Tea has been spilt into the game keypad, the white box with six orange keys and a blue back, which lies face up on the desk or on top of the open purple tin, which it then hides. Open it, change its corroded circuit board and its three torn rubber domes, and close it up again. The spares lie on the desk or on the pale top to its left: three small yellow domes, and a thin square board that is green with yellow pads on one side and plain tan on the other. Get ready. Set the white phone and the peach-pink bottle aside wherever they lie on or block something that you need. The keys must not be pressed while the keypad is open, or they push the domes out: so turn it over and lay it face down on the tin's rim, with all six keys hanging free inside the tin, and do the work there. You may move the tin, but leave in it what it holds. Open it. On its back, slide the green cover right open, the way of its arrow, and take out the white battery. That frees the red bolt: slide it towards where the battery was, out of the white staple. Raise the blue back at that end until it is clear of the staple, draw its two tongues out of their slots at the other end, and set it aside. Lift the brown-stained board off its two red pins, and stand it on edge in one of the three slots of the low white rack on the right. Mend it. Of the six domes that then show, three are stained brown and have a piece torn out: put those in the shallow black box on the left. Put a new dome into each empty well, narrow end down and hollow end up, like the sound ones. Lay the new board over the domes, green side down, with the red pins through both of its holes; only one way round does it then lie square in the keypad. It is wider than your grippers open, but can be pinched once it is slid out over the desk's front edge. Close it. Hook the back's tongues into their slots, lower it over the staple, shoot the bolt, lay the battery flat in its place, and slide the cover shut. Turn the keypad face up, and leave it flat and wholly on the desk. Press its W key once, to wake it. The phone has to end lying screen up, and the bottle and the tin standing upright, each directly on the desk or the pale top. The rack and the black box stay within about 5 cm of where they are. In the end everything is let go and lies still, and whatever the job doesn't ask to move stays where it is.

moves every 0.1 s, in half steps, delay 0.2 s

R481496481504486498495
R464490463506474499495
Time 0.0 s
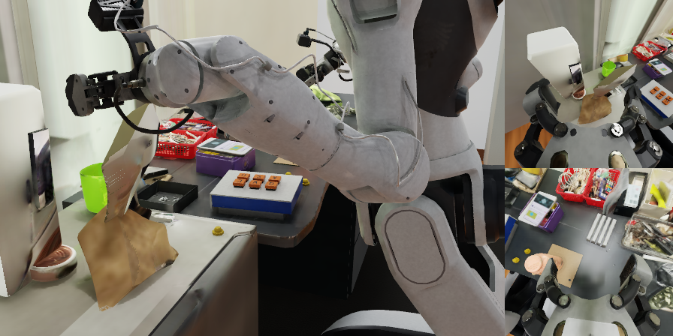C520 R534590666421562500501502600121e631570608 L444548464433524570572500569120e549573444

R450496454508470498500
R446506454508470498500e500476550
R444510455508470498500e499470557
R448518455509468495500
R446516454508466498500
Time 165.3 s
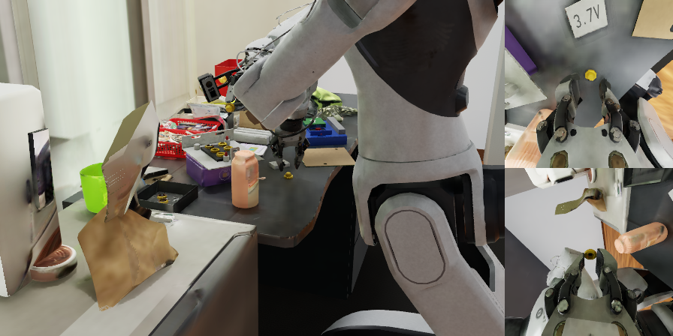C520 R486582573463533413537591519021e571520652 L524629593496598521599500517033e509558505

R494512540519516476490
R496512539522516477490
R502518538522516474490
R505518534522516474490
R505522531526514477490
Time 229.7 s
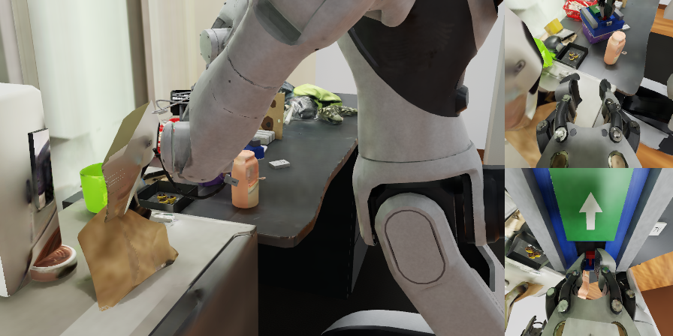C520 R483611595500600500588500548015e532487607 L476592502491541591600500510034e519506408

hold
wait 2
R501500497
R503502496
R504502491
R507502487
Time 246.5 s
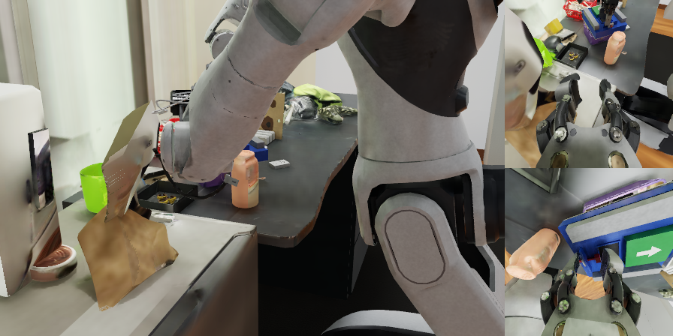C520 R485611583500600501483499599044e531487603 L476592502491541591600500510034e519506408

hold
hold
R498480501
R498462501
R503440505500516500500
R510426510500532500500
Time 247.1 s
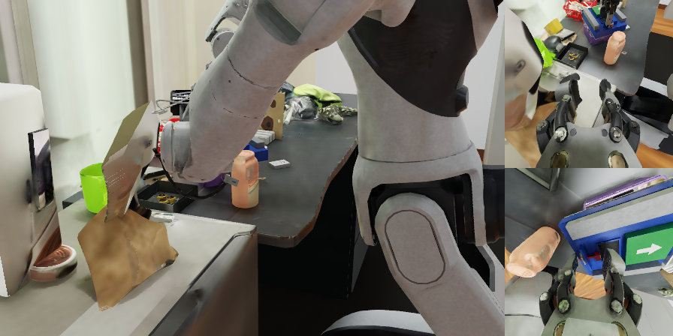C520 R486607583500600501484499599047e533484605 L476592502491541591600500510034e519506408

R520426524498538501519e543452545
R531432531498538501519e550454555
R541450537498536501512
R542464539499532503500
R547486545500532500500
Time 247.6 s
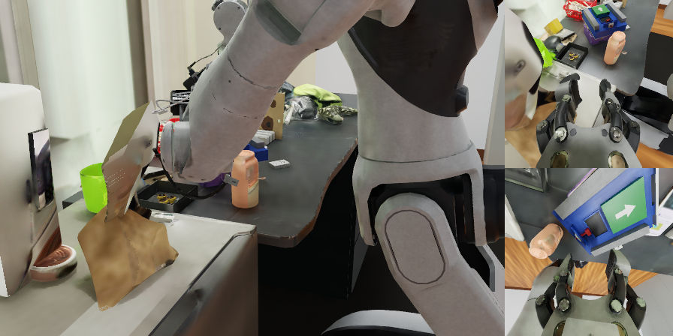C520 R492591590501600500517500599066e542474614 L476592502491541591600500510034e519506408

R548500547500532500500
R550518546500532500500e536512558
R548528542500530500500e532522560
R546540534496530497500
R543546534497530499500
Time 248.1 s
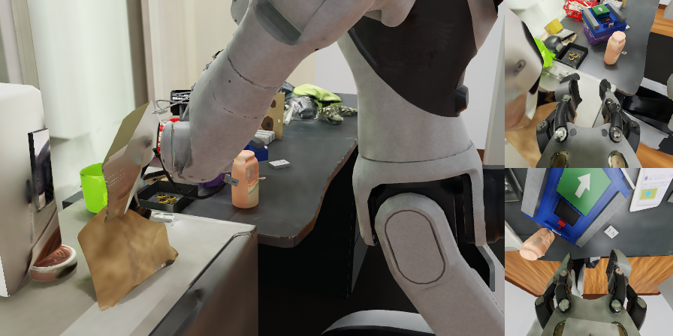C520 R504592602500600501545499590066e552472625 L476592502491541591600500510034e519506408

R539552534499530498500
R539556529499530498500
R533560528499530498500
R533562523498530496500
R528564521499530498500
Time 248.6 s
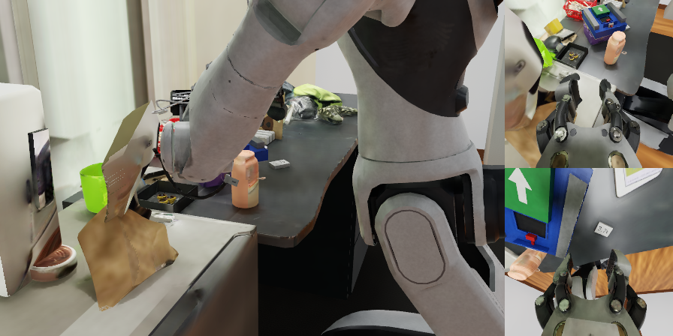C520 R512605611500600500568500574066e555480635 L476592502491541591600500510034e519506408

R523562517500526500500
R517540511499516498500
R511532508499514498500
R504534507500516500500
R507534505500514500500
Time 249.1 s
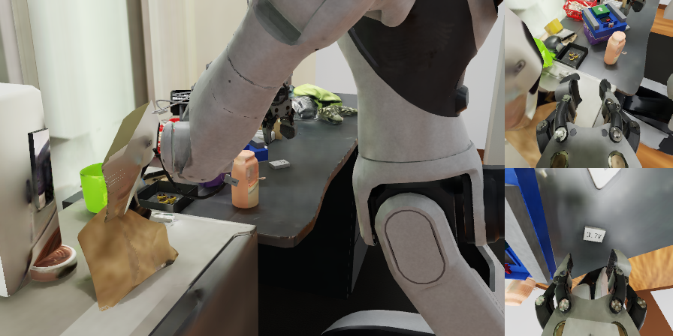C520 R517618615501600500581500559066e555490640 L476592502491541591600500510034e519506408

R505526504500510500500e505528513
R504520503500508500500e506524511
R501516502498508501500
R500514500498508501500
R498512501500508500500
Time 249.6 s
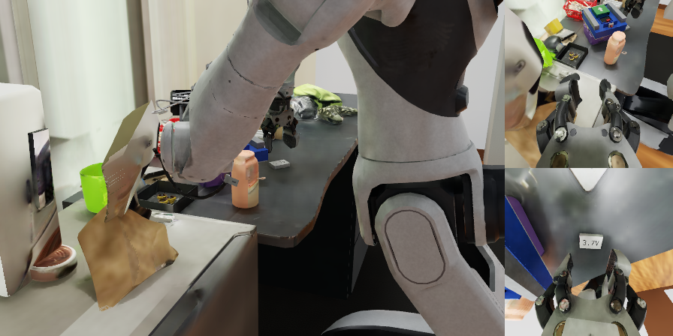C520 R519624616501600500586499551066e555496642 L476592502491541591600500510034e519506408

R500512500
R498512501501504502500
R498512501501506502500
R500506500
hold
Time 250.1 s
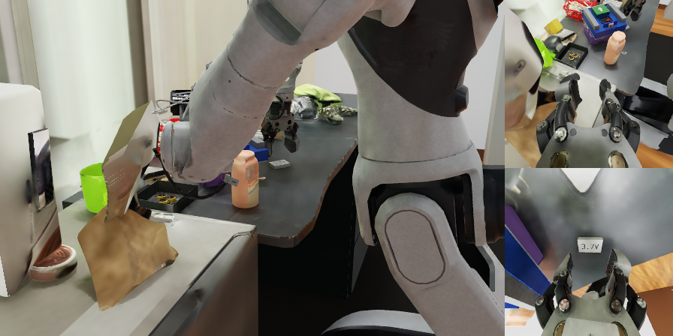C520 R519627617501600500589500546066e554498642 L476592502491541591600500510034e519506408

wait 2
R497510499
R497518499
R500520500
R500512500
R500510500
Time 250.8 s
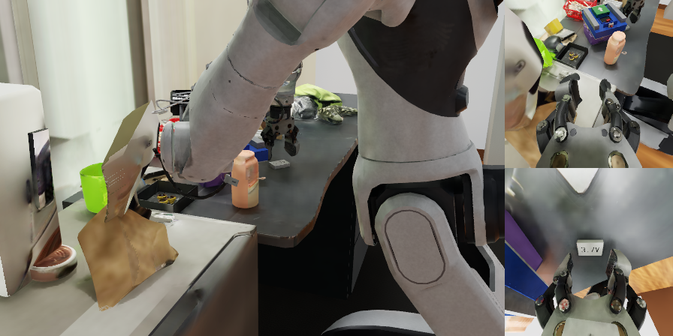C520 R519630617500600499589500545066e554501642 L476592502491541591600500510034e519506408

R498512501
R498512501
R499510498
R499508498
R500508500
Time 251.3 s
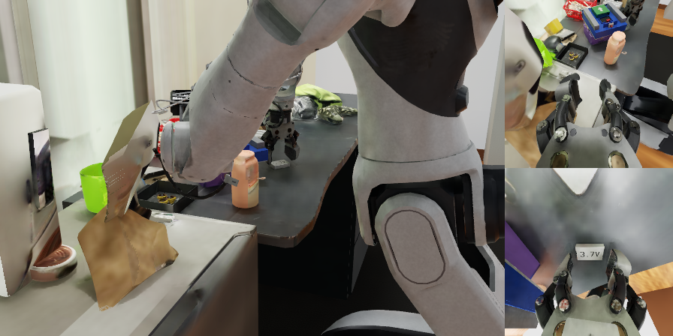C520 R519633617500600499589500545066e553503642 L476592502491541591600500510034e519506408

R498504501500500500494
R498502501500500500494
R497500499500500500488
R499500498500500500488
R500500500500500500488
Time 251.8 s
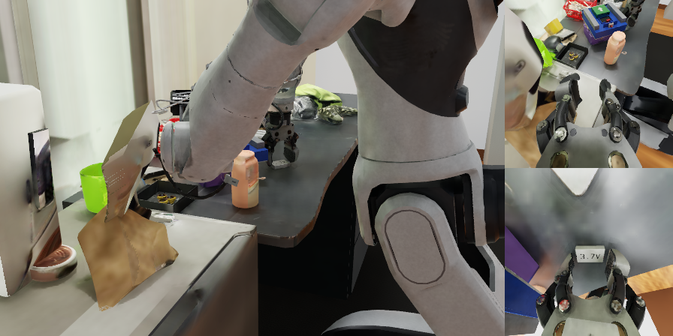C520 R519634617500600499589500545058e552504642 L476592502491541591600500510034e519506408

R500500500500500500488
R500500500500500500488
R500500500500500500494
R500500500500500500494
R500500500500500500494
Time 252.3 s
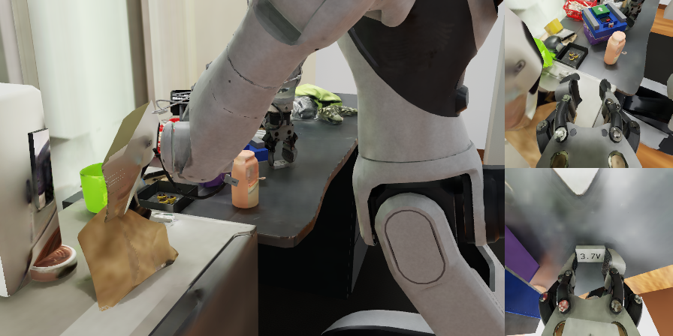C520 R519634617500600499589500545048e552503642 L476592502491541591600500510034e519506408

R500500500500500500504
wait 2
R500486500
R500470500
R491430496
R484398491
R465384482
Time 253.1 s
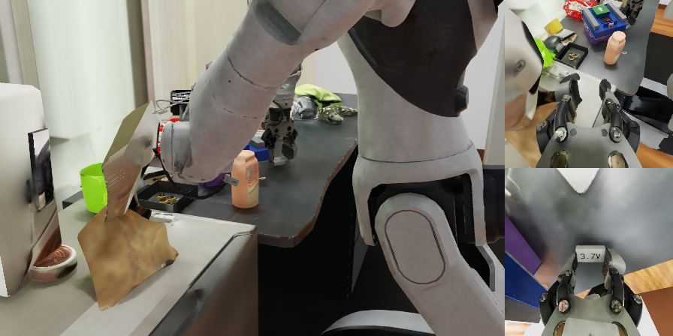C520 R519629616501600499589499545048e554500642 L476592502491541591600500510034e519506408

R457386475e526436493
R447394469e510440481
R440398464
R437416464
R435432464
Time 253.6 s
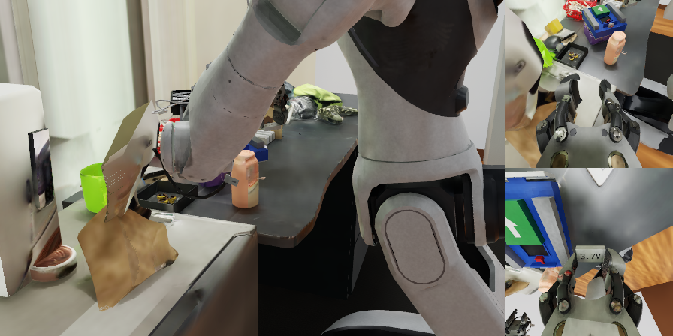C520 R511602610502600499590499544048e558484639 L476592502491541591600500510034e519506408

R438464461500500504500e459464440
R435484460e450474432
R443494470
R450520475
R462540475
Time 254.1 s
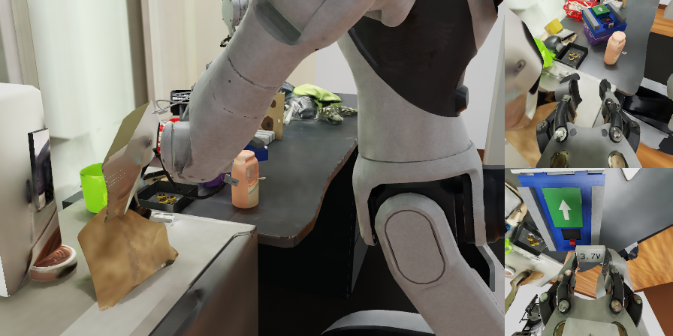C520 R493591600499600499590501544048e548477626 L476592502491541591600500510034e519506408

R474544478e458520457
R477534483e465510455
R487518498
R496518500
R496522497
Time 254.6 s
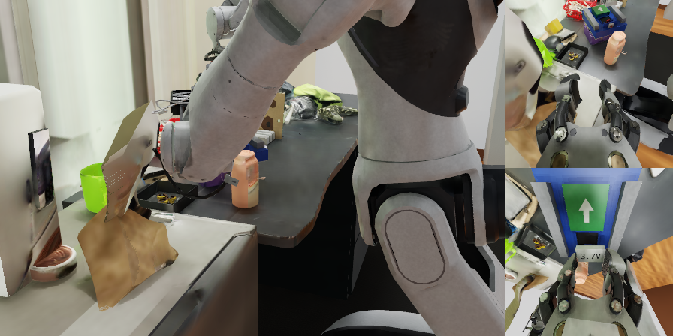C520 R486599595499600499589501545048e540481617 L476592502491541591600500510034e519506408

R497524499e487506480
R497518499e488502477
R499514503
R496512502
R498514501
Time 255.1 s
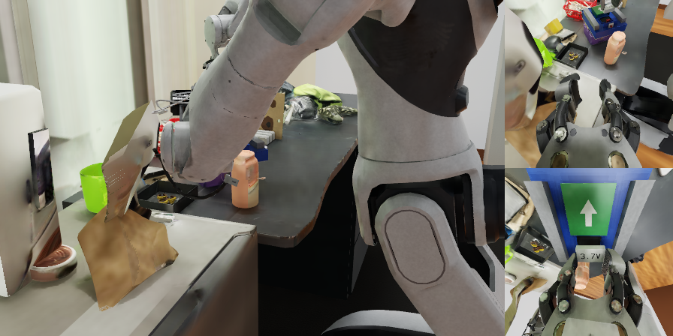C520 R486603594499600499589501545048e537483614 L476592502491541591600500510034e519506408

R497512499
R497512499e491500484
R498506501e494496485
hold
hold
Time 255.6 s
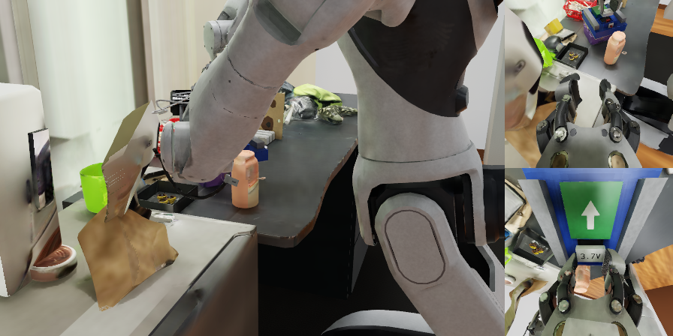C520 R485606594500600499589501545048e535485613 L476592502491541591600500510034e519506408

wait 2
R500508500
R500514500497502499500
R502516499
R500510500
R500510500
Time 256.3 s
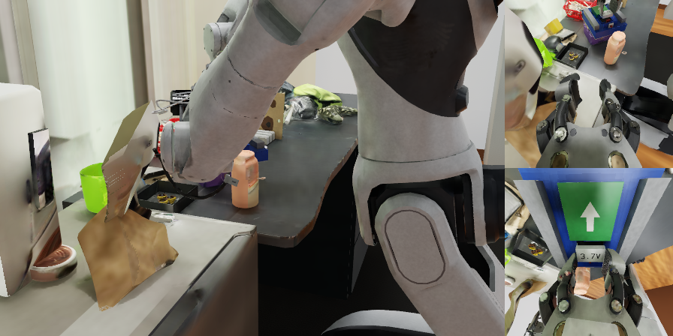C520 R485608594500600498590501544048e535485612 L476592502491541591600500510034e519506408

R498512501
R501514502
R501510502e493504488
R501508502e493502488
R499504503500500500533
